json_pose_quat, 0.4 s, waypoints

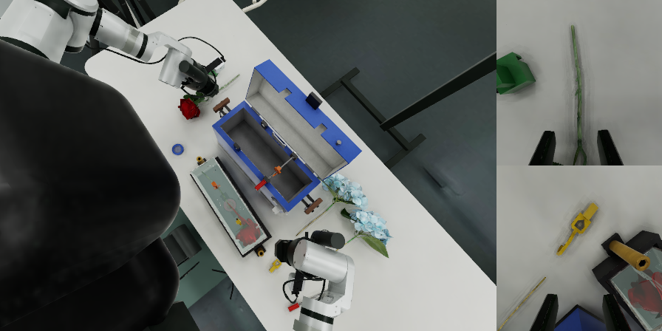R 250 -278 109, -15 11 -98, -76 62 18, 43. L 370 372 64, 38 4 -92, 9 -100 0, 40. Camera 202 -124 894, 12 18 -98, 82 -58 0
{"right": {"position": [0.250, -0.278, 0.109], "rotation": [0.046, 0.430, -0.898, -0.080], "gripper": 0.043}, "left": {"position": [0.370, 0.372, 0.064], "rotation": [0.010, -0.980, -0.045, -0.195], "gripper": 0.040}}

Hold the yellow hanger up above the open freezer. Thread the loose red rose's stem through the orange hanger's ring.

{"right": {"position": [0.220, -0.303, 0.070], "rotation": [0.133, 0.219, -0.966, -0.024], "gripper": 0.044}, "left": {"rotation": [0.010, -0.980, -0.044, -0.195]}}
